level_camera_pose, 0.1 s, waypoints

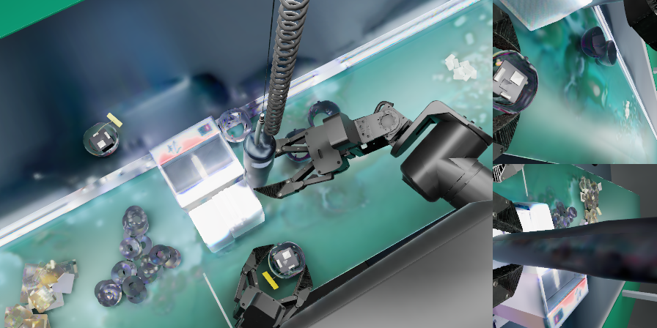R 16 807 167, -87 44 -25, -27 0 96, 37. L 86 926 35, 46 49 74, 85 0 -53, 71. Camera 948, 0 97 23, 100 0 0
R504702292413544475473500596037 L521731259546549574585500447071

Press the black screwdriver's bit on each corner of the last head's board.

R505702291414544476473500596000 L521732259546550573585499448048
